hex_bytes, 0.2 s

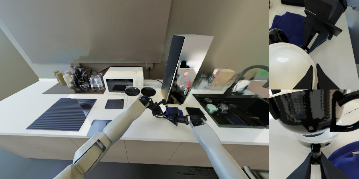R 275 634 456, -75 43 50, 56 0 83, 15. L 217 565 439, 74 67 -5, 0 -7 -100, 6. Base. Camera 670, -1 59 81, 100 1 0

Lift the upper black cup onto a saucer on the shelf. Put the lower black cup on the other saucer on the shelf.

80080B8007F3800802FFF8028C56907B57C084BFFF800800800
